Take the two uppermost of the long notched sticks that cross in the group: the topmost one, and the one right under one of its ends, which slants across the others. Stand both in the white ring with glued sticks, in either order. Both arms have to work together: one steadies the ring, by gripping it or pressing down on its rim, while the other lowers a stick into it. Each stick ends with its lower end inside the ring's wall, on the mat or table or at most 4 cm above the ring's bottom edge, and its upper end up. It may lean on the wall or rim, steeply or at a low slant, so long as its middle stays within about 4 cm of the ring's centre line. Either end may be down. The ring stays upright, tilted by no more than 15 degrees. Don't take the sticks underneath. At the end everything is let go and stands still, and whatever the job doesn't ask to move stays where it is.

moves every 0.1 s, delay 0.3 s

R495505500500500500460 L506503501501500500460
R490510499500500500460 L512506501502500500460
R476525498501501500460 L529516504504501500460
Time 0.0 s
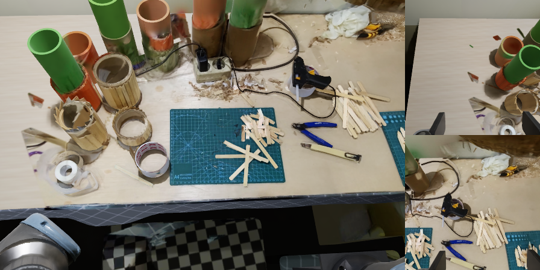C567 R607592333500589545600498504088 L386592321502589546600496504088

R463538497502502500490 L544524506506502500490
R448554496502503500460 L563535508509502500460
R436566495503503500460 L577543510511503500460
R428574494503504501470 L587549510512503500460
R423579494503504501475 L594552511513503500460
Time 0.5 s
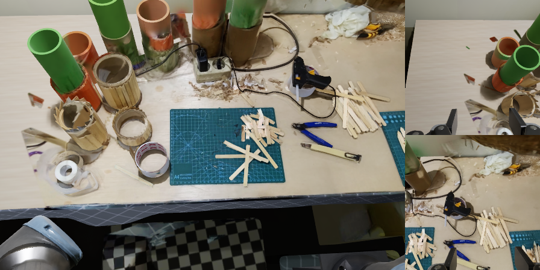C567 R603597332500589546600498503059 L392595322502588548600496503055

R422581491503504501477 L596554509514503500460
R422582489503504500487 L598555508514503500469
R424583483503504500500 L595557500514503500485
R426584477504504500500 L591560493514504500492
R429584468504504500500 L585565481514504500495
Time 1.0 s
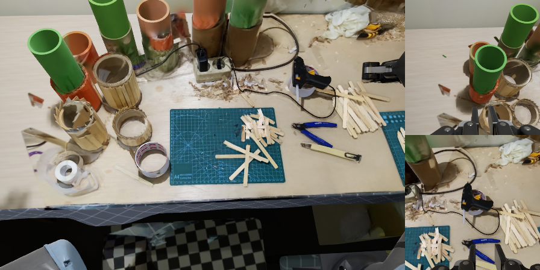C567 R581619331501588548600499499023 L417609326503581559600497500012

R432583461504504501500 L580568470514504500500
R434583456504504501500 L575571461514503500500
R436583454503504501500 L572573455513503500500
R438583454503503500500 L569574451513503500500
R440583454503503500500 L568575450513503500500
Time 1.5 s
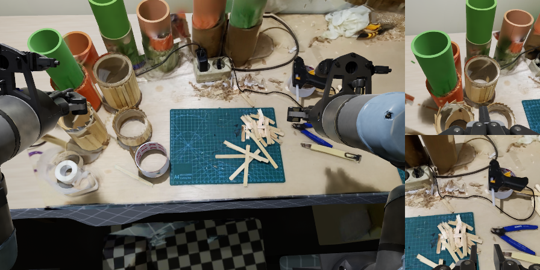C567 R559644324503586551600499495022 L444628324505572570600498495000

R449578460503503500500 L565575451513503500500
R457573466503503500500 L562575452512503500500
R471558476 L552570460511502500500
R482545484 L543566468509502500500
R490530491 L529553480506501500500
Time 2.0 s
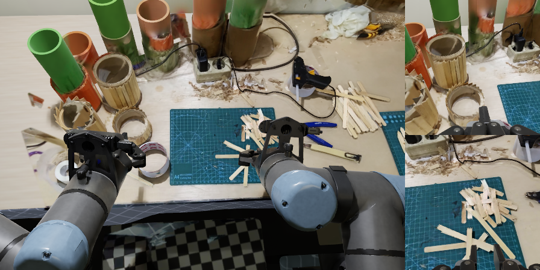C567 R540669310505585553600500491022 L466650311507562578600499492000

R495518495 L519541489504501500500
R498510498 L510526495
R499505499 L505516498
R499502500 L503508500
L501504500
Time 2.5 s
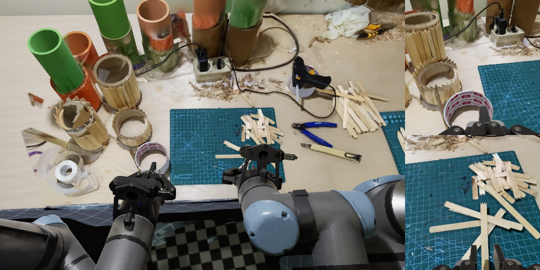C567 R534682305506584554599500489022 L478668303508555583600500490000

hold
hold
hold
hold
hold
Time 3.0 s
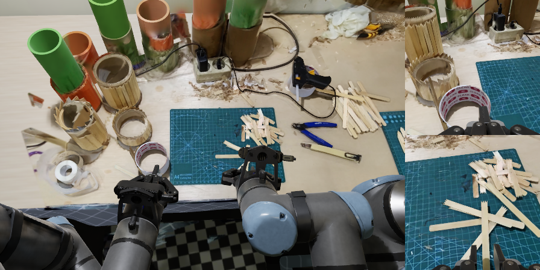C567 R534683305506584554599500489022 L479671302509554583599500490000

hold
R501503498 L501503504
R502506497 L502506507
R502514496 L503513511
R503520495 L503520514
R503521496 L503521512
R502519497 L502520509
R502513498 L501514505
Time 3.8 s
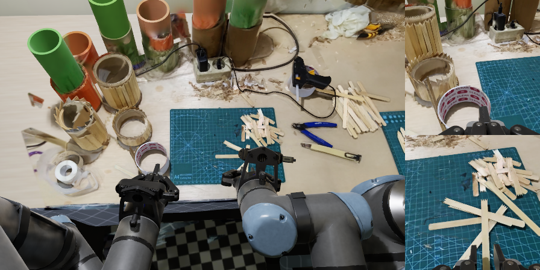C567 R534684305506584555599500489022 L479673304508554584599500490000

R501508499 L500509503
R501505499 L500505501
R501503499 L500503500
R501502499
hold
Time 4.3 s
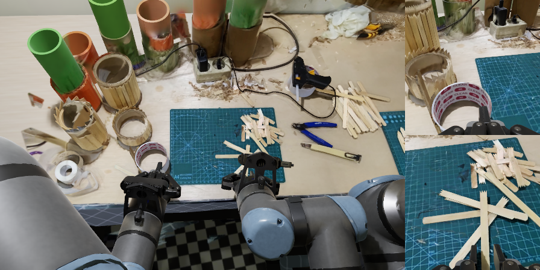C567 R535689304506584555599500489022 L479678306508554584599500490000

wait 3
L500501500
L500502500
L500502500
L500502501
L500503501
L500503501
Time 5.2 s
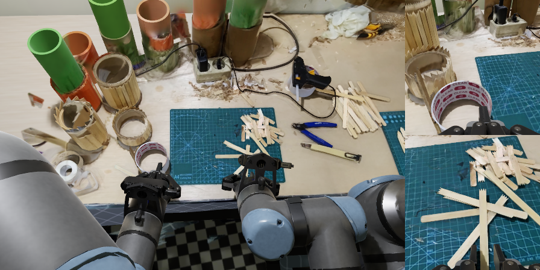C567 R535689304506584554599500489022 L480679306509554583599500490000

L500502500
hold
hold
hold
hold
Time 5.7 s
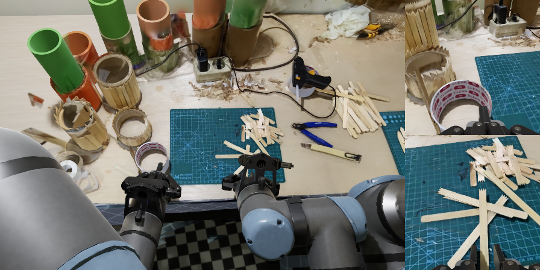C567 R535689304506584554599500489022 L480679306509554584599500490000

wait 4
R500501501
R500502501
R500502501
R500503500
R500503500
R501503500
R501503500
R501503500
R501503500
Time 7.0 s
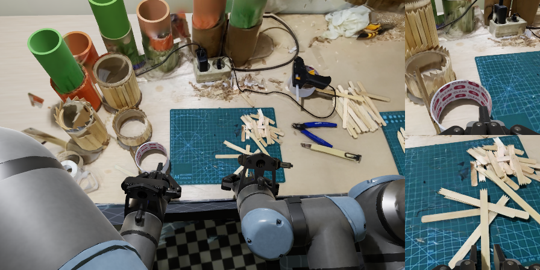C567 R535690304506584554599500489022 L480679306509554584599500490000

R501503500
R501503500
R501503500
R501503500
R500500500
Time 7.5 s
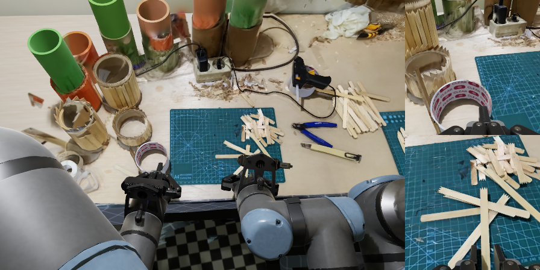C567 R535690304506584554599500489022 L480679306509554584599500490000

hold
R501499500 L499501500
hold
hold
hold
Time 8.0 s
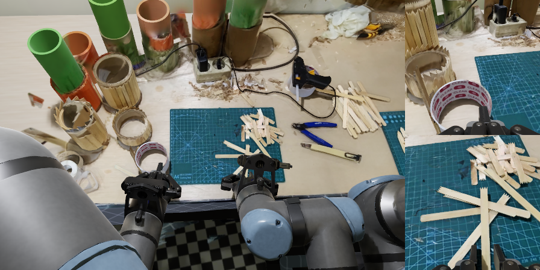C567 R534691304506584555599500489022 L480679306509554584599500490000

hold
R499500499500500500478
R499500499500500500478
R499500499500500500478
hold
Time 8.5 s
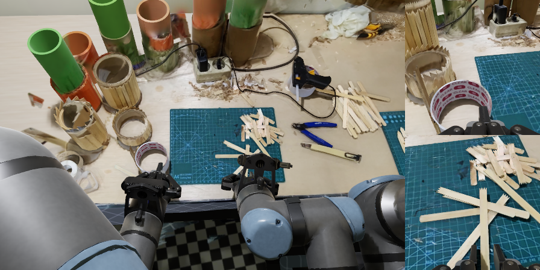C567 R535691304506584555599500489022 L480679306509554584599500490000

R500497498500500500485
R500494498500500500492
R496486497499496499492
R492479497498492498492
R482471501495480493492
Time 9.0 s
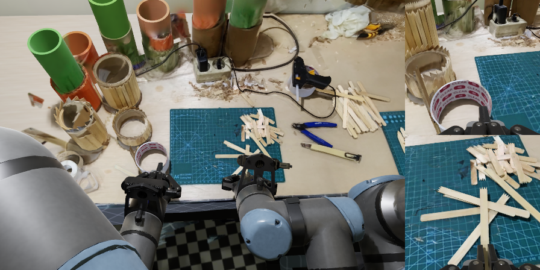C567 R534690304506584554599500489008 L480679306509554584599500490000

R473466504492469490492
R464463510488457485492
R456462514486448483492
R451462517484442481492
R448461519484438480492
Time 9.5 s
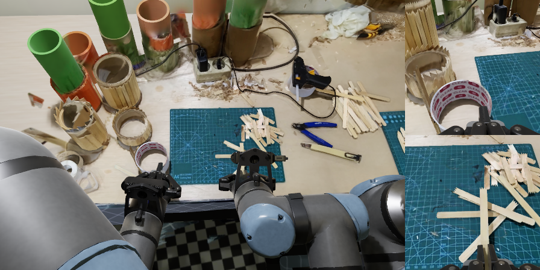C567 R531684304502586552600495504008 L480679306509554584599500490000

R446463520483436479492
R445465521483434479492
R445470521482433478492
R445475522482433478492
R445481522482433478492
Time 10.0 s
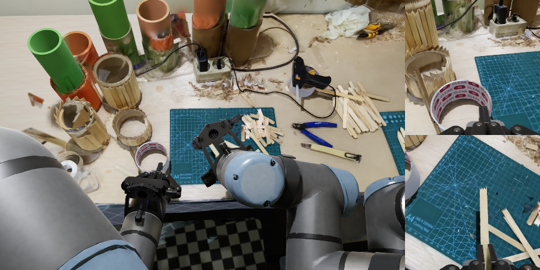C567 R517673308495593536579482558008 L480679306509554584599500490000

R446486522482433478492
R447490521482434478492
R447492521482435478492
R451494520483439480492
R455495518484444481492
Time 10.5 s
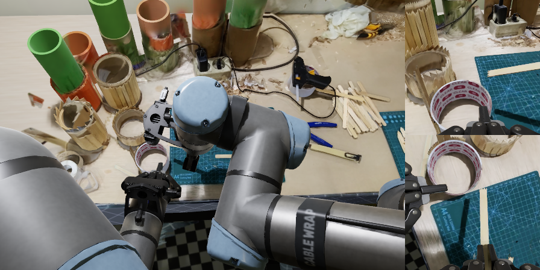C567 R500666314500599516518485597008 L480679306509554584599500490000

R464496515487455485492
R473497512490465488492
R483498508493478492492
R490500505496487495492
R495500503498493497492
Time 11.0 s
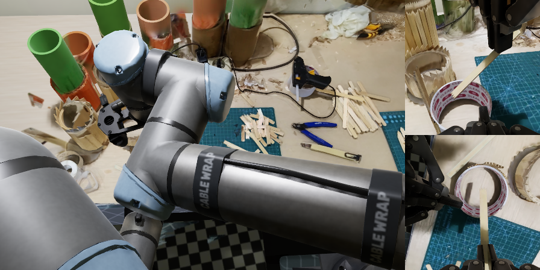C567 R485663319515599503458503590008 L480679306509554584599500490000

R498501502499497499492
hold
hold
hold
hold
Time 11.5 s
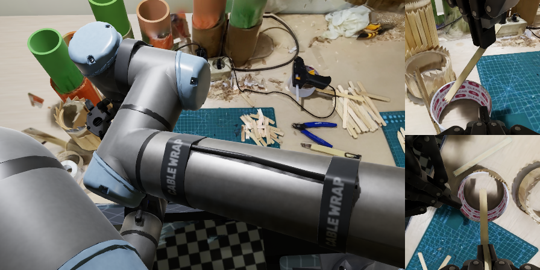C567 R482663320520598502445510583008 L480679306509554584599500490000

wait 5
R500503500
R499507500 L500502500
R497516500501499501492
R495525500
R494533500502499502492
R493538500 L499501500
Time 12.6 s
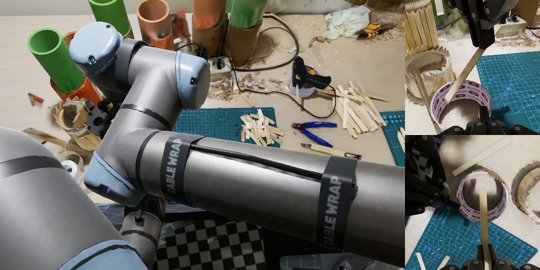C567 R482664321520598502445510583008 L480679306509554584599500490000

R494535500
R495531499
R496523499
R497516499
R498510499
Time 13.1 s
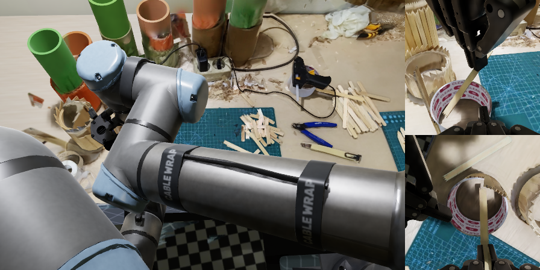C567 R480673321518598503444508582008 L480679307509554584599500490000

R499506499 L499501499
R499503499 L499500499
hold
hold
hold
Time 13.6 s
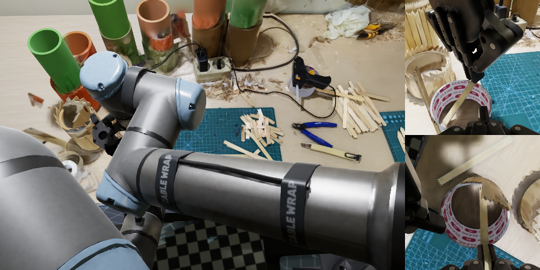C567 R479678321518598503444507582008 L480679307509554584599500490000

hold
hold
R500499500500500500514
R500499501500500500509
R500496501500500500509
R500492501500500500509
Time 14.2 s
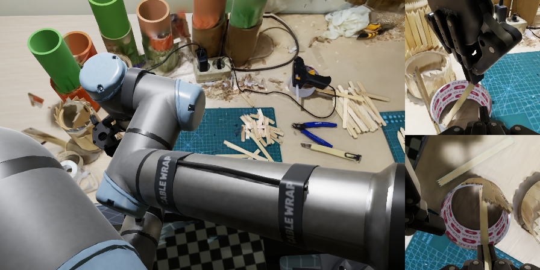C567 R479678321518598503444507582008 L480679307509554584599500490000

R507485504501503502508
R513478507501506504500 L500501499
R531473515503513507500
R548471521503519510500
R566476521505527515500
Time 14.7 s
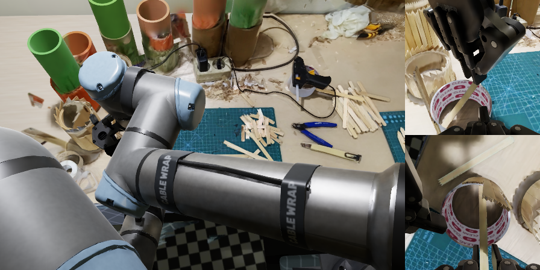C567 R480677321518598504444507583017 L480679307509554584599500490000

R580483518505533518500
R589495506506540521500
R595506494507544524500
R598515483508548526500
R599521475508550527500
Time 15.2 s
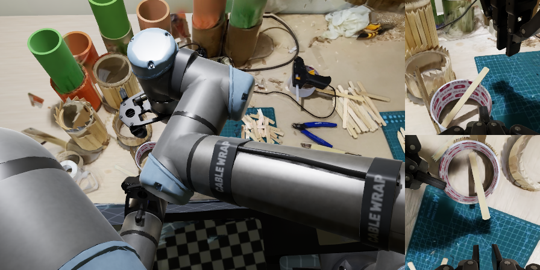C567 R495670326507600505463498593017 L480679306509554584599500490000

R596525472508549526500 L499501500
R592529470507548525500
R578531475506540521500
R564532479505533518500
R544528486503522512500
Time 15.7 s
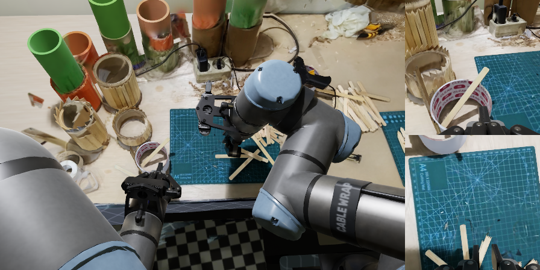C567 R523674322486598515513487598017 L480679306509554584599500490000

R528524491502514508500
R515516495501507504500
R508510497501504502500
R504506499 L499502500
R502503499
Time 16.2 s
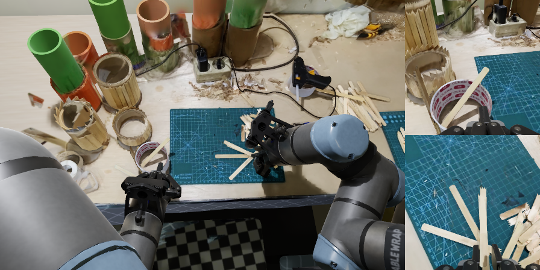C567 R541683316476594525545488588017 L480679306509554584599500490000

hold
hold
hold
hold
hold
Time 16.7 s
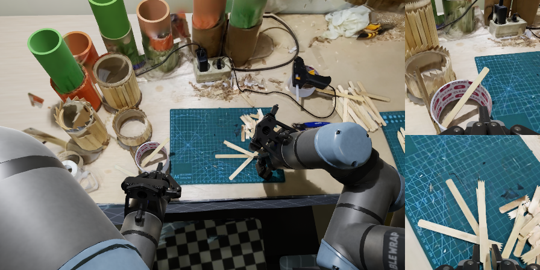C567 R542685316476593527548488587017 L480679307509554584599500490000

hold
R500501501 L500501500
R499503501
R499507501
R499511501
R500513501 L499501499
R500513501 L499500499
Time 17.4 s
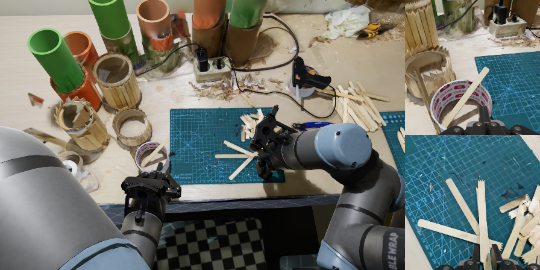C567 R542685316476593527548487587017 L480679307509554584599500490000

R500510500
R500508500
R500505500
R500503500
hold
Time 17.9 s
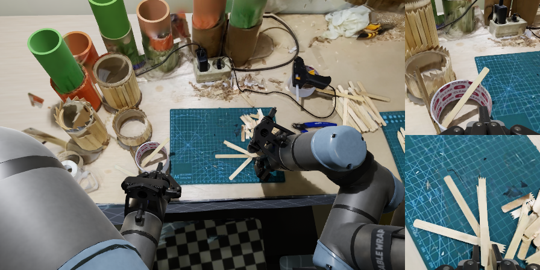C567 R542688316476593527548487587017 L480679307509554584599500490000

hold
hold
hold
R500500500499500500483
R500500500499500500483
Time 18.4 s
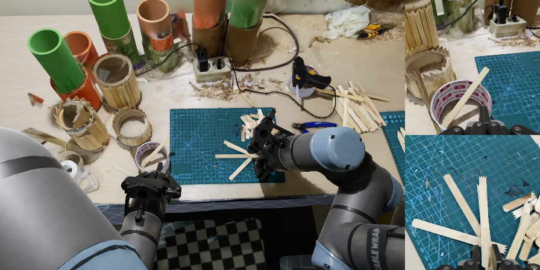C567 R542689316476593527548487587017 L480679307509554584599500490000

R500500500499500500483
L500501500
R499499500500500500489
R500499500500500500492
R500499500501500500492
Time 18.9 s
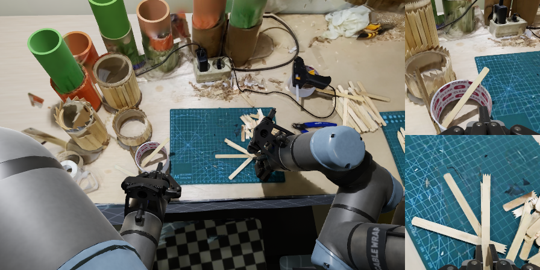C567 R542690316476593526548488587010 L480679307509554584599500490000

R500499500501500500492
hold
hold
hold
hold
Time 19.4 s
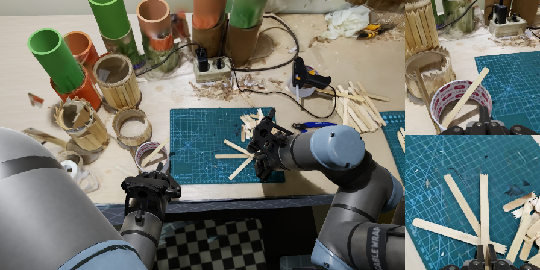C567 R542689316476593526548488587008 L480679307509554584599500490000

R500499500
R500497499
R499494497
R498492494
R498492493
R498493493
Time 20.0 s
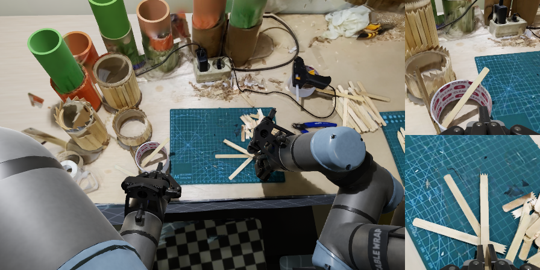C567 R542689316476593527548487587008 L480679307509554584599500490000

R499496494
R499498496
R500499498
hold
hold
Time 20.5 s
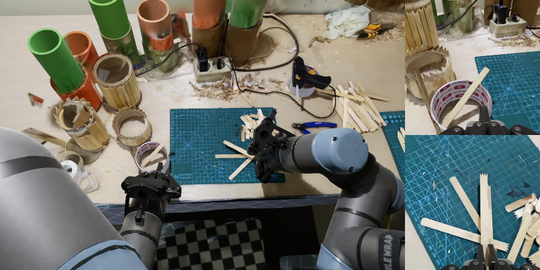C567 R542687314476593527548487587008 L480679307509554584599500490000

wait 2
R500497500
R499494500
R493482503499498499492
R487471505499497498492
R473456510498493495492
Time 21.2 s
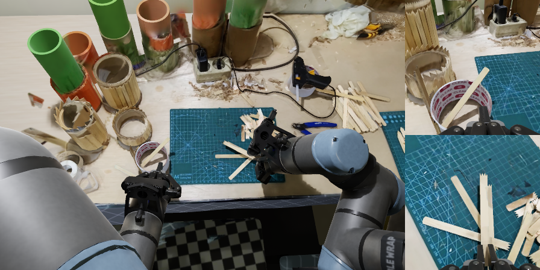C567 R542687314476593527548487587008 L480679307509554584599500490000

R462444514497489492492
R446441517495482486492
R434440519494476481492
R421448520492468474492
R413456519490462469492
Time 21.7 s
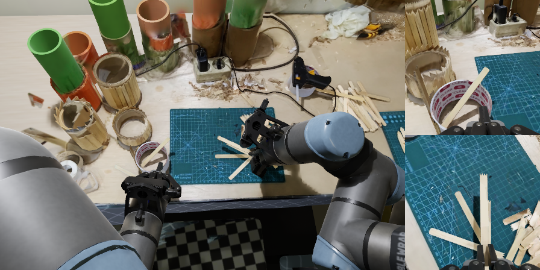C567 R536677316478595524543487590008 L480679307509554584599500490000

R408468516489458466492
R406478513488456464492
R414497503489458466492
R421514493489461468492 L499501499
R437531484491469475492
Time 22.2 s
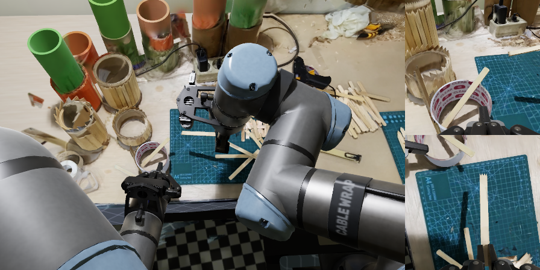C567 R513663322499599512507488599008 L480679307509554584599500490000

R450543477493475480492
R465543478496483486492
R476539482497489491492
R485529488499493495492
R491520493499496497492
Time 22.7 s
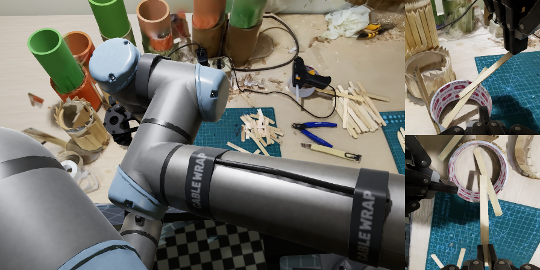C567 R491667320526596506469502595008 L480679307509554584599500490000

R494512496
R496507498
R497504499
R498502500
R498501500
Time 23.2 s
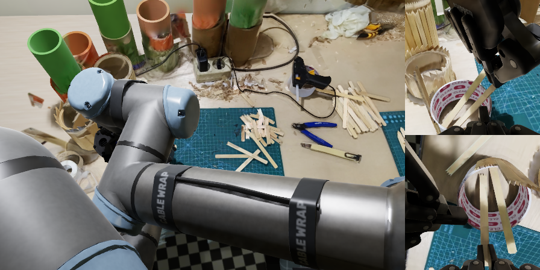C567 R487675316532595507462506592008 L480679307509554584599500490000

hold
hold
hold
hold
hold
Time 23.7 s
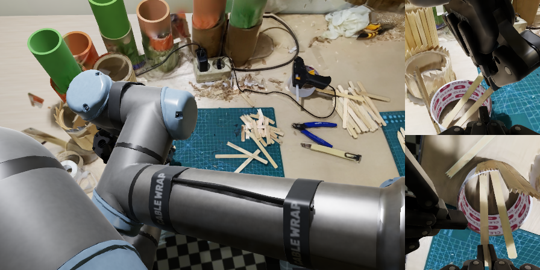C567 R486676316532595507462506592008 L480679307509554584599500490000

R501500500500500500518
R501500500500500500518
R500497500500500500518 L499502499
R500494500500500500518
R503485501500500500516
R505477502
R514465504
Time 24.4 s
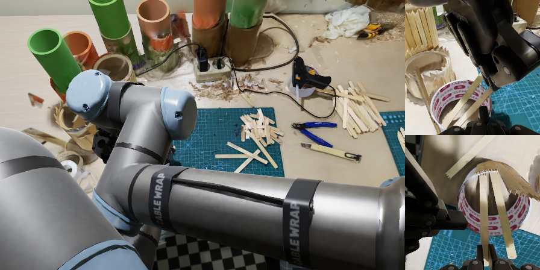C567 R486676316532595507462506592017 L480679307509554584599500490000

R522456507
R529454509
R534454510 L499501499
R530462509
R526471507
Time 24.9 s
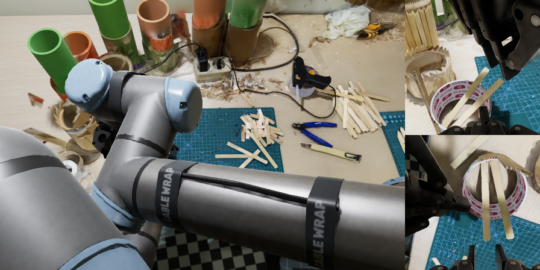C567 R489668316532595507462506592026 L480679307509554584599500490000

R518481505
R512489503
R507494502
R504497501
R503499500
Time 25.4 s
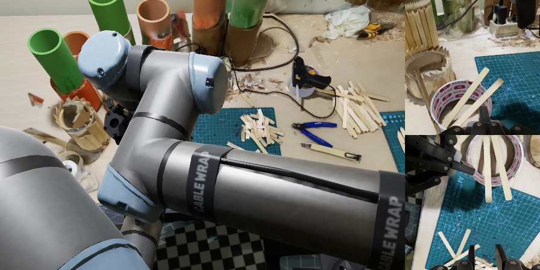C567 R496658319532595507462506592026 L480679307509554584599500490000

R502499500
L499501499
L499500500
L499500499
L499500499
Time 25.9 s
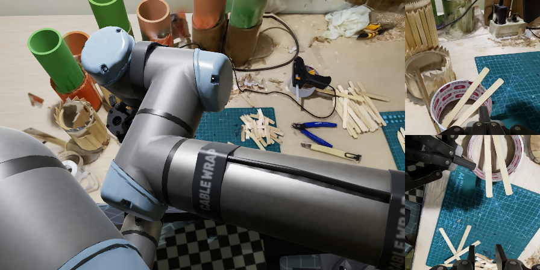C567 R498657319532595507462506592026 L480679307509554584599500490000

L499500499
L500494498500500500530
L501488496500500500530
L504473485500500500530
L507459475500500500530
L507458471500500500521
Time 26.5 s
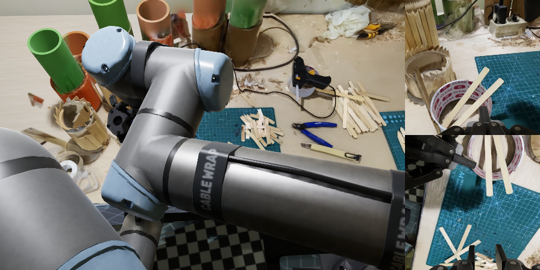C567 R498657319532595507462506592026 L480679306509554584599500490000

L507461470500500500505
L505472477
L502482484
L501490491
L500495495
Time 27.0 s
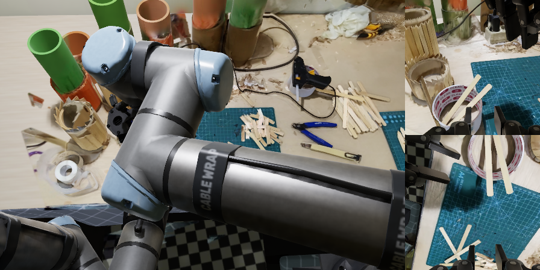C567 R498657319532595507462506592026 L482670301509554583599500489030

L499497498
L499498499
hold
hold
hold
